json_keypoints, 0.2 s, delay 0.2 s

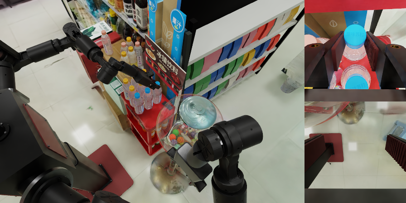R 329 -462 352, 1 2 -100, -2 -100 -2, 86. L 590 -25 201, 56 -10 -83, -17 -99 0, 29. Camera 182 -476 1038, 32 39 -86, 76 -65 -1
{"right": {"points": [327.8, -464.0, 472.3, 329.6, -408.7, 353.5, 328.0, -514.3, 351.2]}, "left": {"points": [523.5, -12.5, 299.9, 586.0, -48.8, 201.0, 594.4, -0.2, 200.8]}}

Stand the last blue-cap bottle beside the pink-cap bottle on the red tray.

{"left": {"points": [522.9, -10.2, 296.0, 585.9, -42.6, 196.9, 592.9, -1.6, 196.7]}}
